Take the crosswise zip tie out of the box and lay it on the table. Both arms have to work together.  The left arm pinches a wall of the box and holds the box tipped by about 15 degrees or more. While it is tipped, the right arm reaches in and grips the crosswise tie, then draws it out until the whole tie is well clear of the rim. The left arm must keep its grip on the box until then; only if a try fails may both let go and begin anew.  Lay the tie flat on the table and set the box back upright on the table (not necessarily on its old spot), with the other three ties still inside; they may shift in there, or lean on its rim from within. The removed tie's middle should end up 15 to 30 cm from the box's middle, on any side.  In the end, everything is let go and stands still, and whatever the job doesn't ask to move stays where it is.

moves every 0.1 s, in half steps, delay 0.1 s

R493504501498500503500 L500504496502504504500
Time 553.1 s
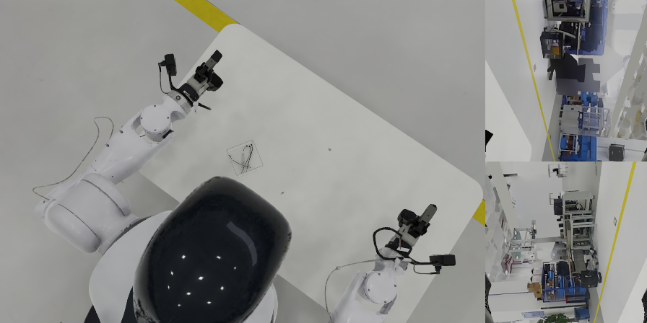C579 R619797280559507580496600494121e535785165 L485797380566510574507401507121e391778274

R487508502495500509500 L501508489505506507500
R470516504492500518490 L503520479510512515491
R457520508491500525490 L507530467515518522491
R446524511490498529485 L506536465516522528487
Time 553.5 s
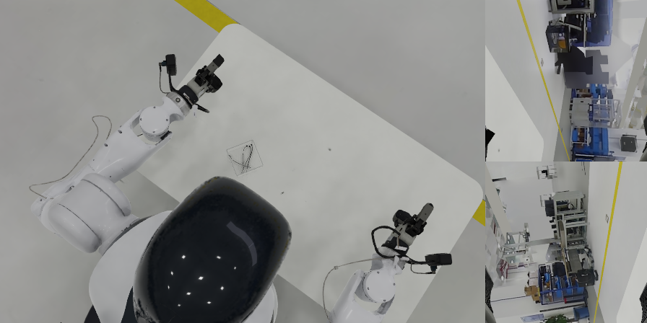C579 R615800280558516579487599489115e533785164 L485799377570511570515401500116e388777275

R444526510489498531490 L507536463516522528491
R442526509487498532486 L507536463516522528487
R442524509487500532490 L508536461516522528491
R444522510489500531486 L506536462517522526488
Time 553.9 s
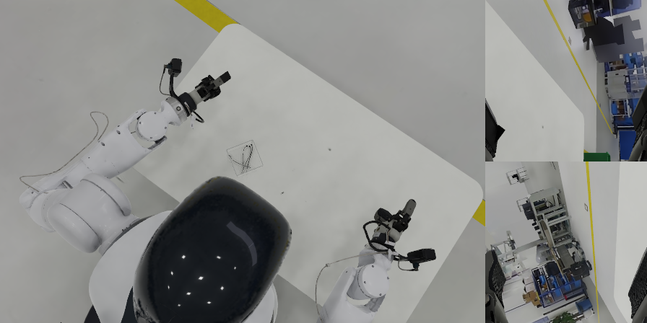C579 R605806281552537577465591479098e529786165 L487805370578517561533407484101e383773279

R443522511488498533490 L506536462517522526491
R445522512488500533486 L506538462516522528487
R446518513489500531490 L506534462516524528491
R444520514489500531486 L507534460516524528488
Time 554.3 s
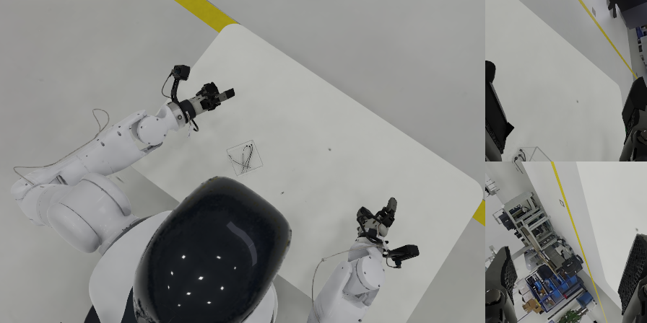C579 R593813282540556572445578470081e525788170 L488812363582525551546418466086e380769282

R446520513489500531490e491510536 L508532461517522526491
R445520515488500533486e495510536 L508532461517522526487
R447522512488498530490 L509530464517522526491
R445522515489498531486 L509528464517522526488
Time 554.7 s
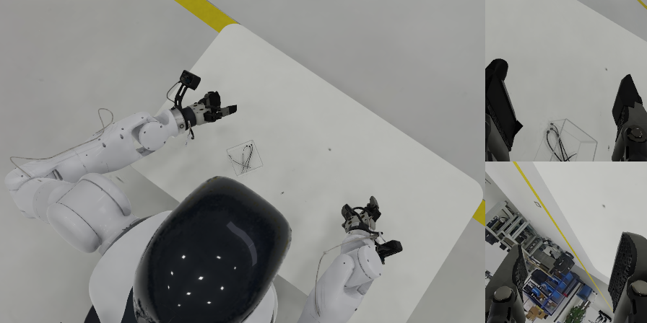C579 R582819284525571566429560463065e523790177 L489819355584536541554434448071e377765286

R446526513487500532490e540502511 L510528462517522526491
R450526511485498531486e539502515 L510530462517524526487
R451526509486498529490 L510528462517524526491
R449526508486498529486 L508528465517522526488
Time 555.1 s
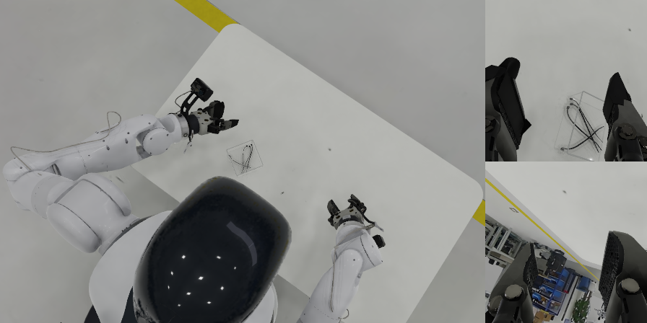C579 R570825286507581558417537458048e527791181 L490825348582547533555452432057e376763291

R445524512487498532490e516502528 L509528464517522526491
R447524512487498532486e528500523 L509528464517522526487
R449526508486498529490 L510528462518524524491
R452526507486500529486 L509526464517522523488
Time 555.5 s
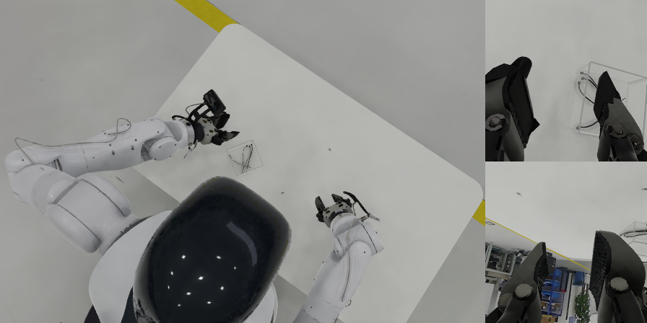C579 R558830287487586550412513455031e530791187 L491831341576559527550473418042e377761295

R455522511488500525490e540496511 L508522470513518521491
R467516509492500518494e551492499 L508514477512514516495
R481516501491496511492 L505512482509512512492
R481514501493498512492 L505512482507510511493
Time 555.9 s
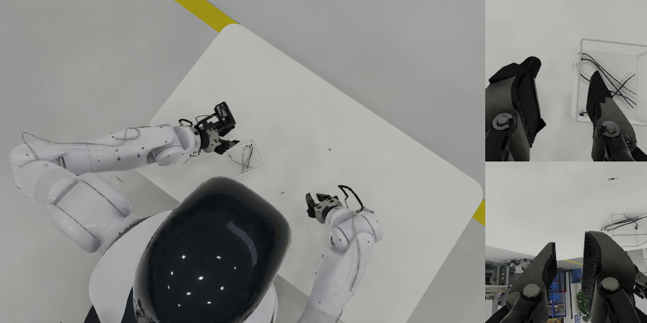C579 R550834288472586543411494454018e536791189 L492836335571567525543488410031e379762297

R482510504496500511495e536492497 L505510487507508508495
R484508505497500510500e546488492 L507506488506506506500
R492510498494498506500 L504508489505506507500
R494506499 L503504490504506505500
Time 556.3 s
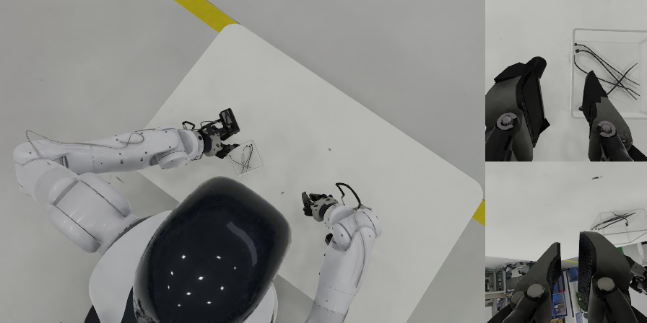C579 R546836289465584541412485454012e541789189 L493838333567570524538495408025e380762298

R492504502497500505500e534488496 L504504493504504505500
R487506502496500507500e544486495 L502506492503506506500
R497508498496498502500 L505504491504506505500
R498504499 L505500496
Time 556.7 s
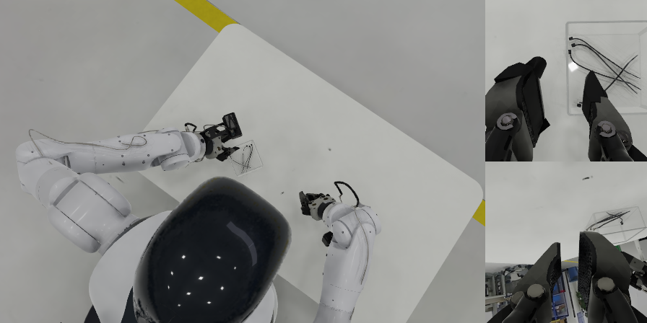C579 R544837289461584539413481455012e547788188 L493839331565572524535499406025e381763299

Re513494501 L502500497
Re512496500
hold
hold
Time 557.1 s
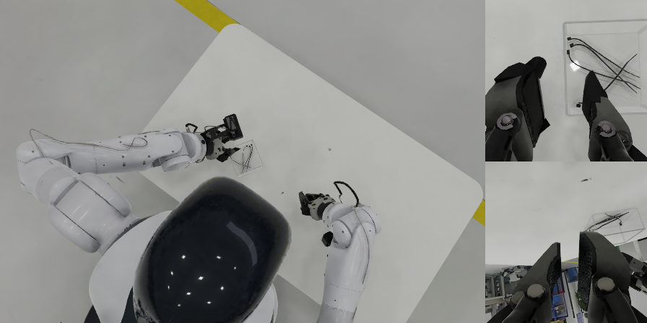C579 R544838289461584538413480455012e548787188 L493840331565572524534500406025e381763299

hold
L499512502500498500500
L496524502
L495532502499496502492
L497528501499498502492
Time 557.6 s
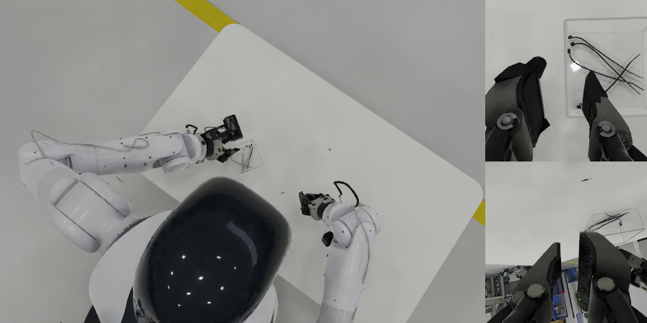C579 R544838289461584538413480455012e548787188 L493842331565572524535500406024e382764298

L499522502500498500495
L496518502
L497518501
L498512499
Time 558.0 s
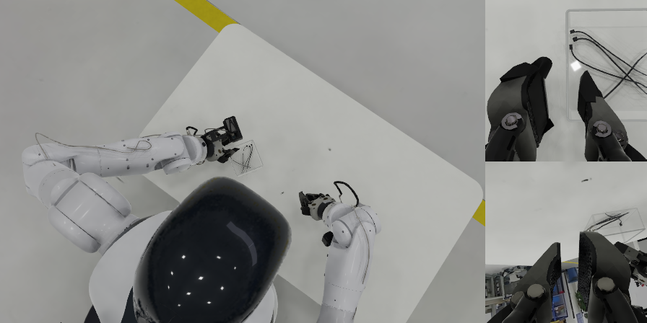C579 R544838289461584538413480455012e548787188 L493846331564572525537500407018e383766297

L498512499
L500514500
L498514499
L500508500498500499490
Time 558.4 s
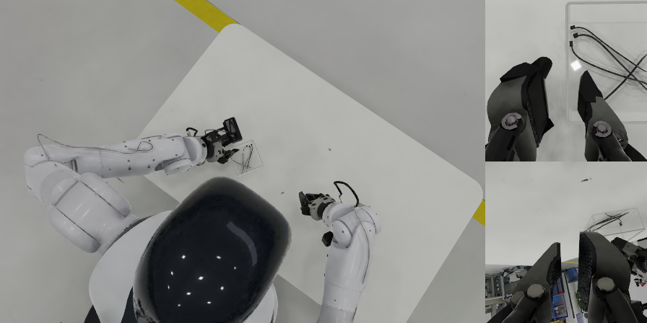C579 R544838289461584538413480455012e548787188 L493849331564572525537500407018e384767297

L499504502500500500490
L499502502500500500494
hold
hold
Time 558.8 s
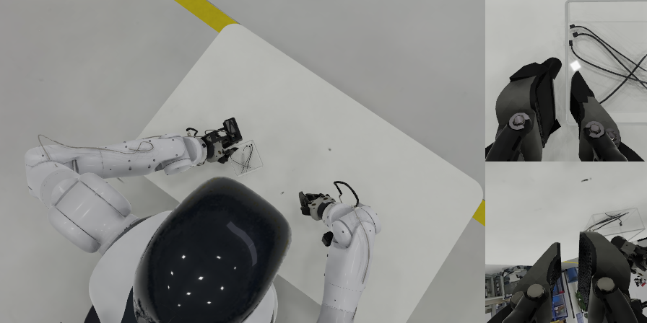C579 R544838289461584538413480455012e548787188 L493849331565572525537500407006e384767297

hold
hold
L500500500500500500495
L500500500500500500495
hold
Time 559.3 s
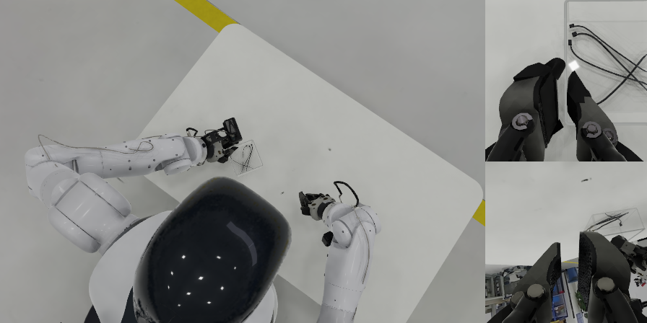C579 R544838289461584538413480455012e548787188 L493849331565572525537500407001e384767297

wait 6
R494500503 L500496500
R490500506 L500492500
R476500514e514494508 L503484499
R466500520e516494512 L508478498
